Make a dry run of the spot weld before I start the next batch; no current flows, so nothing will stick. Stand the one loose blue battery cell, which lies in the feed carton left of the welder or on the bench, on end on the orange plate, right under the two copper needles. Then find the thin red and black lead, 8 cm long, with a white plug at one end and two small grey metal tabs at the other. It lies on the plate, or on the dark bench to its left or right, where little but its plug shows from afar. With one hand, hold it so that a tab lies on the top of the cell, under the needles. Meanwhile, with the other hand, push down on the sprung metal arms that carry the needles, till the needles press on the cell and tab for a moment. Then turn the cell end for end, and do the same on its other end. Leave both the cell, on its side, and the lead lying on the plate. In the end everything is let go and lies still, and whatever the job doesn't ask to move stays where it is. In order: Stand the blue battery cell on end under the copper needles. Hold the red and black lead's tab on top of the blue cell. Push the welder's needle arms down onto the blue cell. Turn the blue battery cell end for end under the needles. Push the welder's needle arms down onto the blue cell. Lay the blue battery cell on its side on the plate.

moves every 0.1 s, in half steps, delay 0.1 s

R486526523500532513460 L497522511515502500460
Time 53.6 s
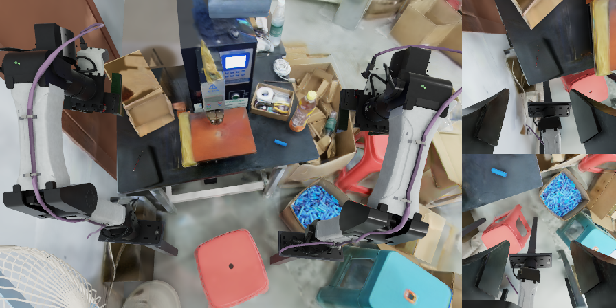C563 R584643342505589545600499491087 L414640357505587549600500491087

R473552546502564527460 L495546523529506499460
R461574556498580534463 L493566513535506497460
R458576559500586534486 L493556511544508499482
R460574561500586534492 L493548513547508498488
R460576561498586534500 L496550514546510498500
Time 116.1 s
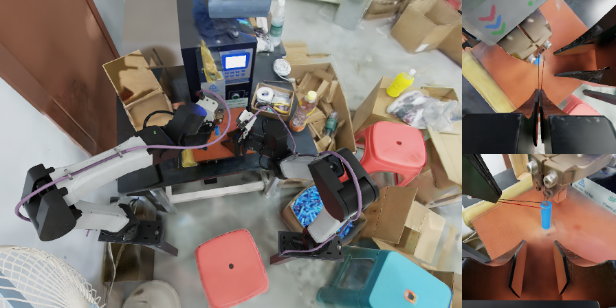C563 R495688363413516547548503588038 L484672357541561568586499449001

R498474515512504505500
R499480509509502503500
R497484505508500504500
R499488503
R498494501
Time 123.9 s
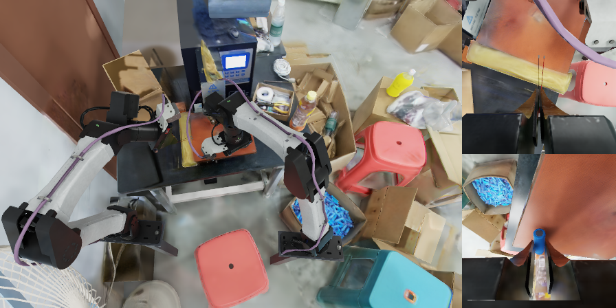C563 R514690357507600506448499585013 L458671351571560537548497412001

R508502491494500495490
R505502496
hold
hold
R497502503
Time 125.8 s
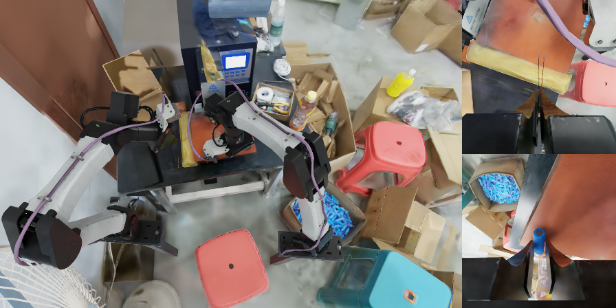C563 R516690355510599503447503585026 L458671351571560537548497412001

hold
hold
hold
hold
hold
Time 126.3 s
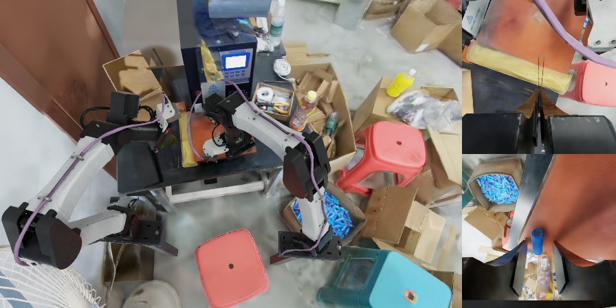C563 R516690356510599503447502585036 L458671351571560537548497412001

hold
R501468497
R501438497
R509436476496542514500
R523456447487582525500
R541478430484608530500
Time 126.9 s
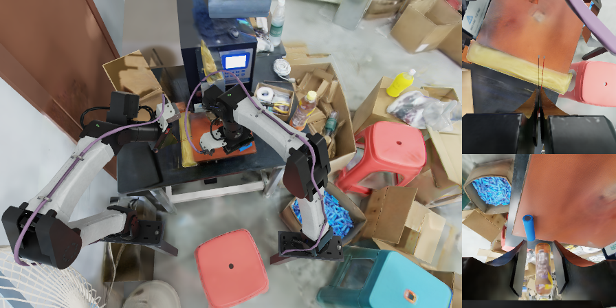C563 R514684357505600506454497589036 L458671351571560537548497412001

R546470433489618533500
R531460451502622533500
R513462462508622531500
R507472470508622525500
R507478477509624520500
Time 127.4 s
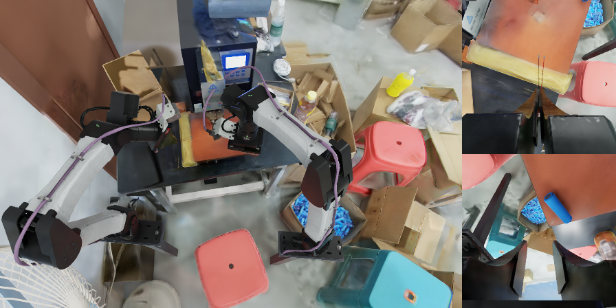C563 R522682346496600504521497598036 L458671351571560537548497412001

R505480488509624516500
R503480497510624512500
R501480504508624506500
R504484505504626501500
R500484508500626500500
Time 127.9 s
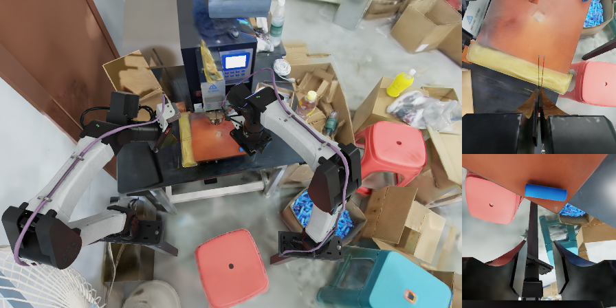C563 R521681342497600509580497560036 L458671351571560537548497412001

R498484513493624498500
R494494514485624498500
R494500514479622498500
R490502516473620502500
R485498517473620506500
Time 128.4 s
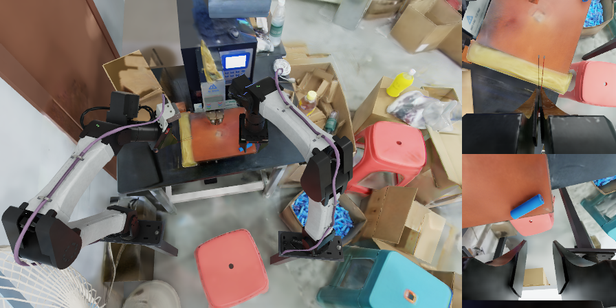C563 R517680347503600506600498491036 L458671351571560537548497412001

R483498518471618513500
R480498515468614518500
R483498512473596521500
R483498512477580522500
R487496504482558516500
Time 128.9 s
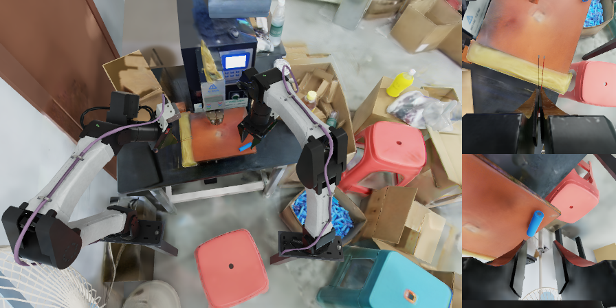C563 R514681354495600495574500432036 L458671351571560537548497412001

R490500501485544513500
R494500500488530510500
R497502499490524509500
R499498498494516508500
R499498496494512508500
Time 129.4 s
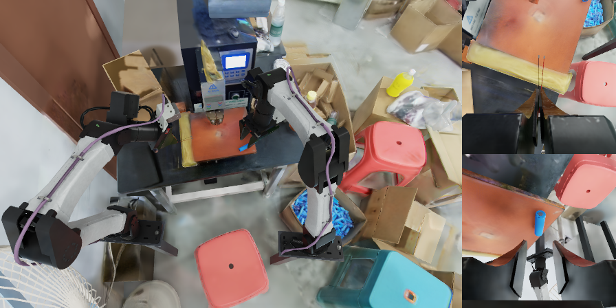C563 R513682355489599490557498418036 L458671351571560537548497412001

R499494496496508508500
R499492496498506507500
R501492496497506505500
R501490496499504504500
R499488498
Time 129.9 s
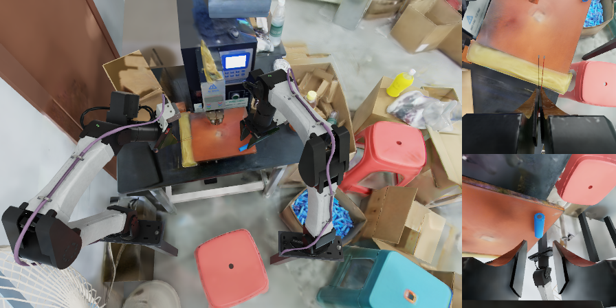C563 R513683355488599489554497416036 L458671351571560537548497412001

R499490498
R499490498
R501490497
R502492499
R502496499
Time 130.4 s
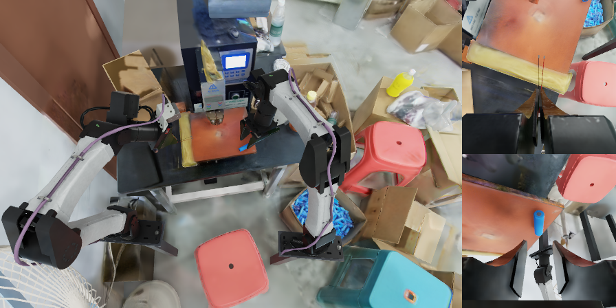C563 R513682355486598489553498415036 L458671351571560537548497412001

hold
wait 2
R498516501
R496528501
R495534504
R494524506
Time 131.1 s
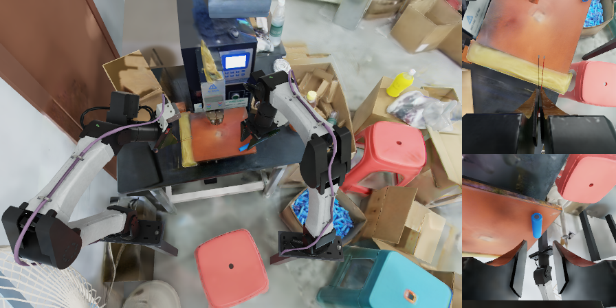C563 R513684354486598488553497415036 L458671351571560537548497412001

R492520509
R494520506
R493522504
R493520504
R494518506
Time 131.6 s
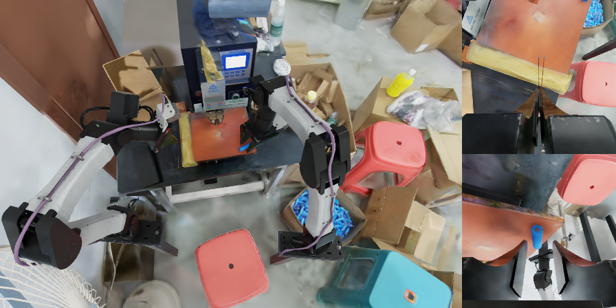C563 R513688354486598488553497415036 L458671351571560537548497412001

R493518504
R495512504
R495508504
R495504504
R494504502
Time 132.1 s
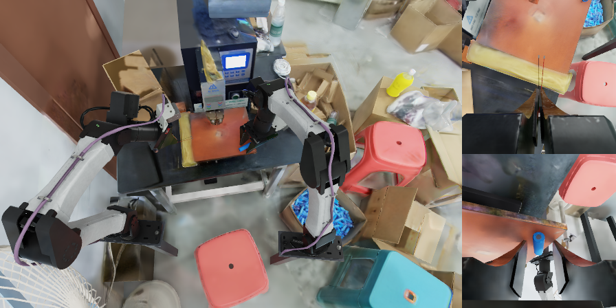C563 R513690355486598489553498415036 L458671351571560537548497412001

R496502501
R496504501
R496504501
hold
hold
R500502500499500498464
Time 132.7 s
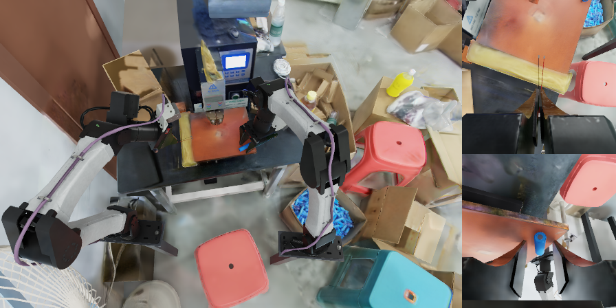C563 R513690355486598489553499415036 L458671351571560537548497412001

R500502500499500498464
R502502499499500498483
R502502499499500498488
R502502499499500498488
R502502499499500498488
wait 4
R503490495496498499490
R505480488493498498490
R503460495496498499490
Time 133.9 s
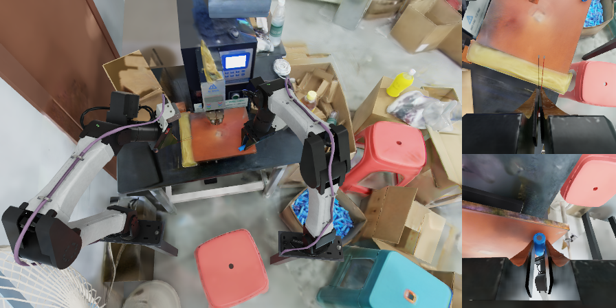C563 R513690355486598489553499415013 L458671351571560537548497412001

R500442500500498500490
R492452515521480500490
R490472522541464498490
R485482519551452496490
R480474523563446499490
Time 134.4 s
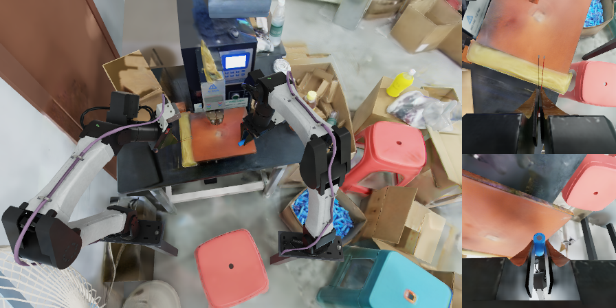C563 R512684357487599497559505420013 L458671352571560537548497412001

R477464532568446504490
R476462537571446505490
R477464539571446505490
R473464540571446505490
R473462540573446506490
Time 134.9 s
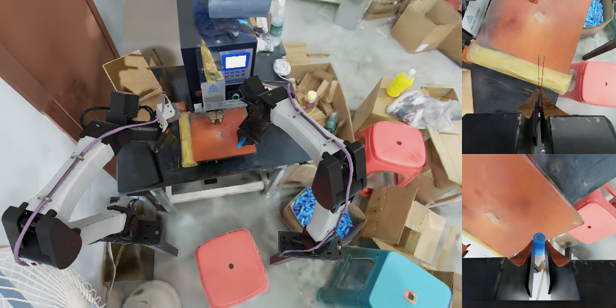C563 R509682355483596523581527447013 L458671352571560537548497412001

R471458543574448508490
R471454543576448508490
R468450544578448509490
R467448542580446508490
R466444540580446508490
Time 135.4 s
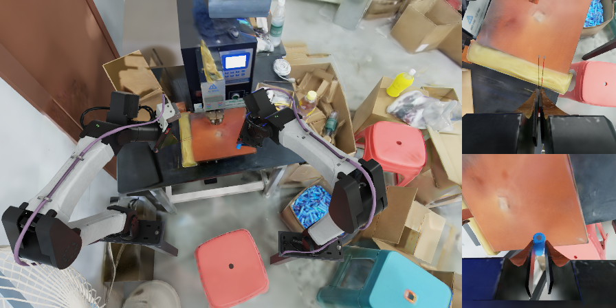C563 R508683355470584546590540485013 L458671352571560537548497412001

R464440539580446508490
R461434535581444510490
R459432530581442510490
R458430528583442512490
R460426527583442512490
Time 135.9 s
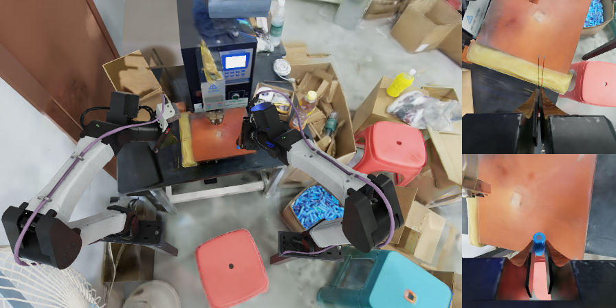C563 R507683356455566560589537526013 L458671352571560537548497412001

R462424527584440513490
R462420525586440513490
R467418523586442515490
R468416518587440517490
R469412516587440517490
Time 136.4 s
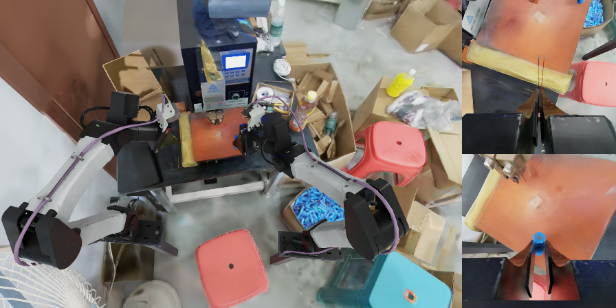C563 R504684357434546559573525563013 L458671352571560537548497412001

R475418520583446518490
R480432523578454515490
R472464525558468511490
R460488527540480506490
R456492526529486506490
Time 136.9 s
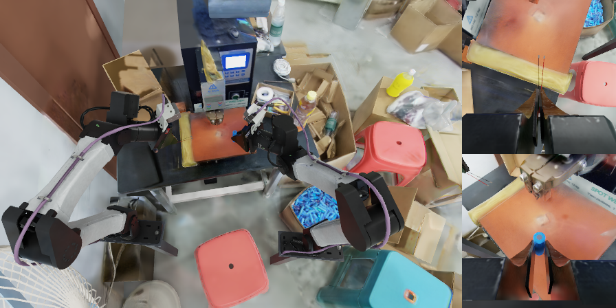C563 R502681360418525552555506583013 L458671352571560537548497412001

R456492526525490507490
R458480526526492509490
R462474527524494509490
R468480525521494506490
R474484523516496505490
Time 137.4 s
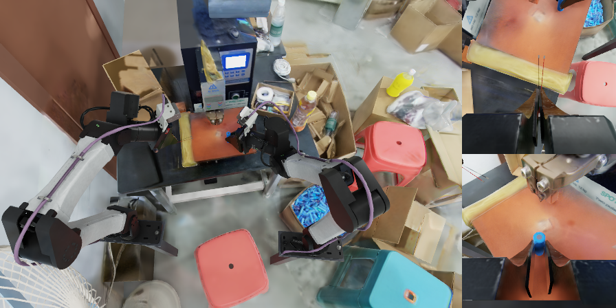C563 R497686362416522549551504586013 L458671352571560537548497412001

R477486522514498504490
R480490517513498502490
R484490516511498503490
R486490515511498503490
R488490514511498503490
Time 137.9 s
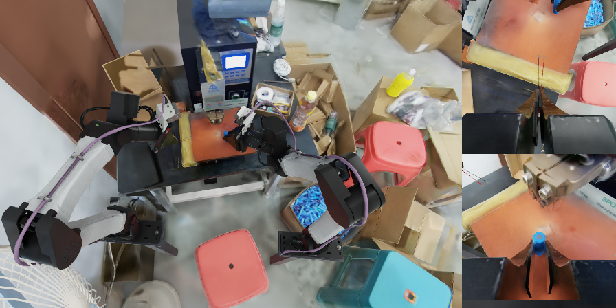C563 R495686363415521549550502586013 L458671352571560537548497412001

R487490512511498503490
R487490512511498501490
R489490512511498501490
R491490511509498501490
R494490508507500502490
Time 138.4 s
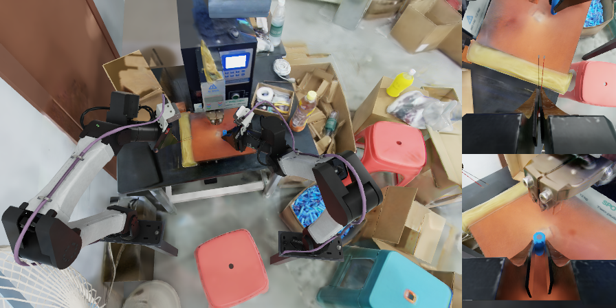C563 R494686364415520549550501587013 L458671352571560537548497412001

R497490505
R499490504
R499490504
R499490504
R499490504
R499490504
R499490504
R499490503
R499492503
R498494501
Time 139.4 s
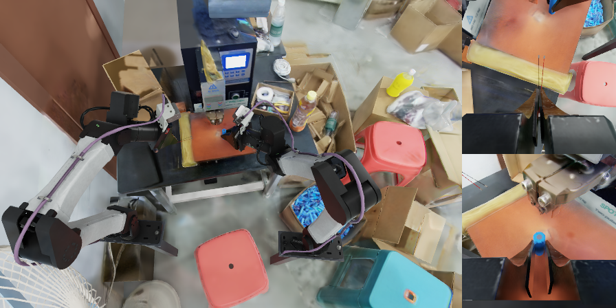C563 R494685365415518549550500587013 L458671352571560537548497412001

R500496500
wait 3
R496504501
R492508502
R493510504
R491510505
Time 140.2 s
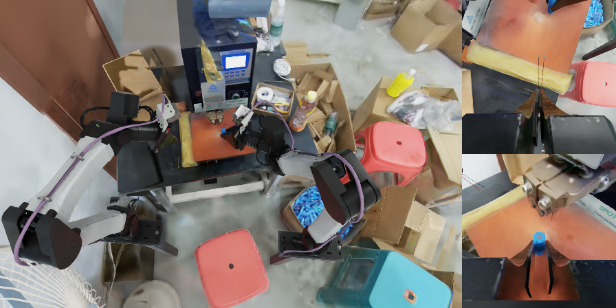C563 R493685365415518549550499587013 L458671352571560537548497412001

R488506508
R490504507
R488502508
R490500507
R491500505
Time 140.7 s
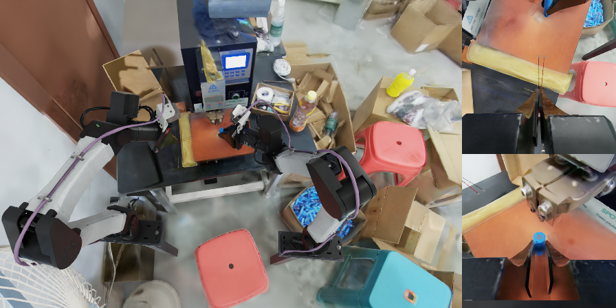C563 R491685367414517549549499587013 L458671352571560537548497412001

R496506501
R500510500
R502512499
R502510499
R502510499
R500510500
R500508500
R501506497
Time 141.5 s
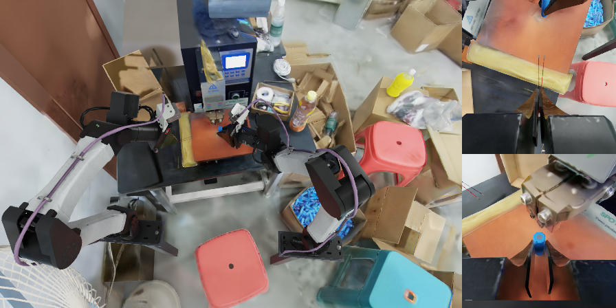C563 R490685367415517549550498587013 L458671352571560537548497412001

R501504497
hold
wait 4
R496504501
R492506502
R489504506
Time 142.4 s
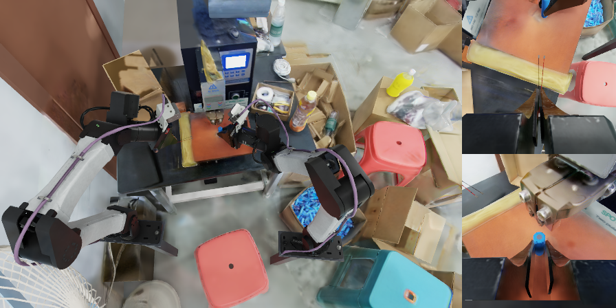C563 R490686367415518549550499587013 L458671352571560537548497412001

R486504509
R488502508
R490502507
R493502504
R493500504
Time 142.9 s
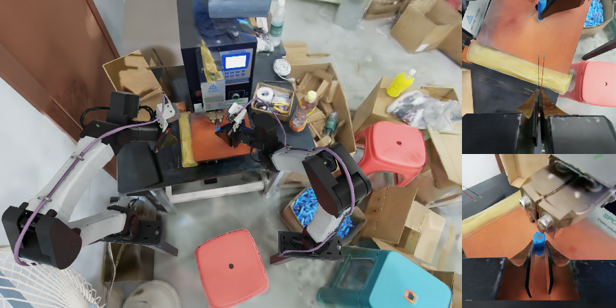C563 R488686368415517549550499587013 L458671352571560537548497412001

R495500504
R497500503
R497502503
R497502503
R499502503
hold
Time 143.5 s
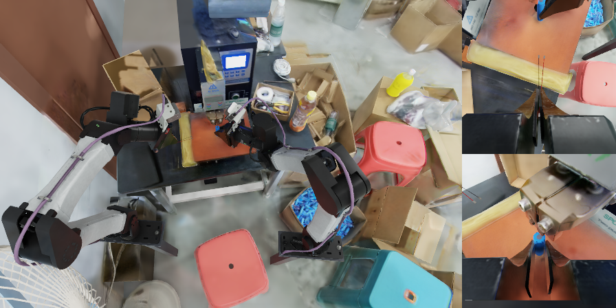C563 R488686368415518549550499587013 L458671352571560537548497412001

hold
hold
R498500501500500500524
R500500500500500500524
R500500500500500500520
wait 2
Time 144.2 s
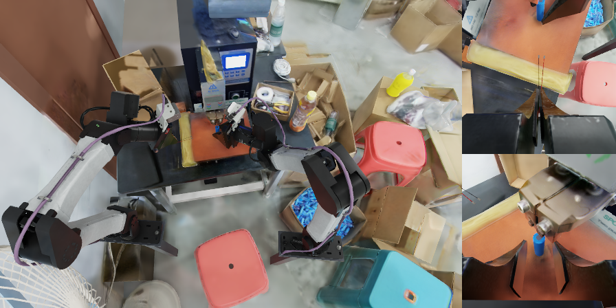C563 R488686369415518549550499587036 L458671352571560537548497412001

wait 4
R518496490 L527498498500488500499
R536492480 L555498495500474500499
R558484465 L579496492502462499499
R577470453 L582486495504452499499
R561462462 L550478512507454496499
R555470455505498503464 L548476520509448495499
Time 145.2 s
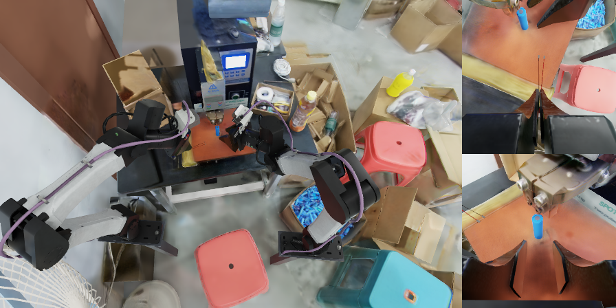C563 R495685365416519551552500585036 L471673346565564541556497417001

R554494445503500501464 L553478523508446493499
R549506449500500500483 L550480520507456496499
R532496467 L550476526508456493499
R514490483 L546462538512456492499
R510494484 L553456536513460489499
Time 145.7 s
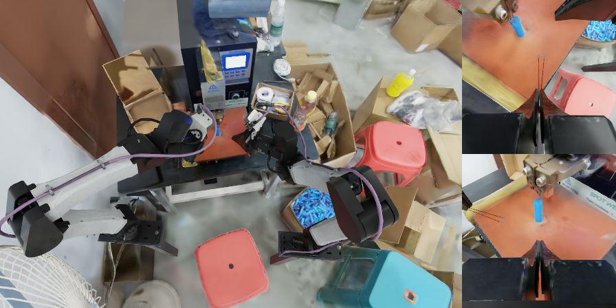C563 R502683360417518553554500584000 L480675346552566554573499431001

R510494484 L547460529512468490499
R510494484 L528468535512474490499
R510494484 L516474539510480491499
R507492487 L514476538510484491499
R502490493 L516474537510488491499
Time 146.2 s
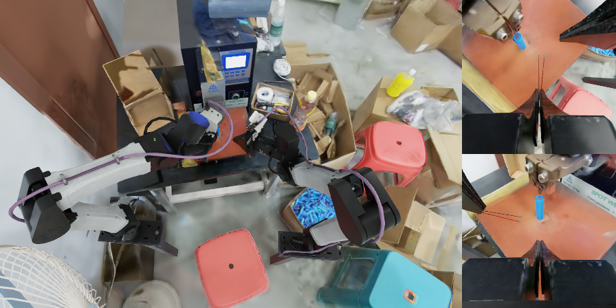C563 R503683359417518552553500585000 L485675349545565561581500441001

R501494497 L512472538512490490499
L511468536512490490499
L508468533510492493499
L510470531510492493499
L507472529510492493499
